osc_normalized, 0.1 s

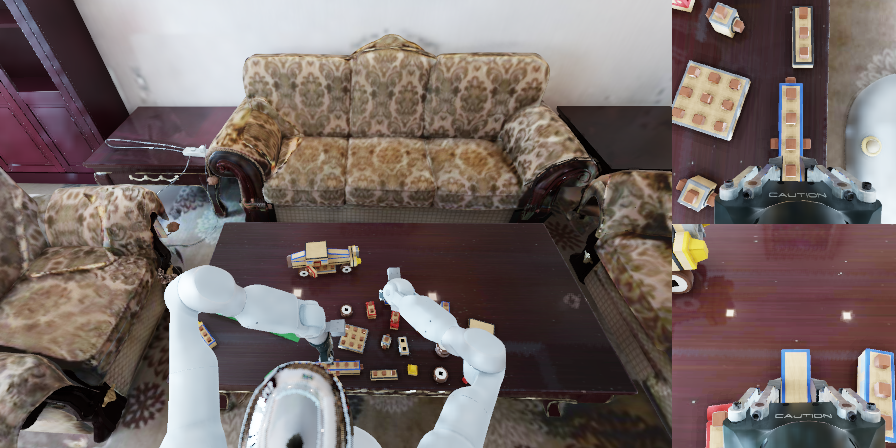R 712 -219 33, 50 0 -87, 1 -100 1, 31. L 414 1 87, 0 -20 -98, -100 -4 1, 19. Camera -81 -59 1262, 70 4 -71, 3 -100 -3

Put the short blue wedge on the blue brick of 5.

[-0.103, 0.040, 0.100, -0.016, 0.043, 0.195, 1.00, 0.002, 0.090, 0.018, 0.000, 0.000, 0.000, 0.61]
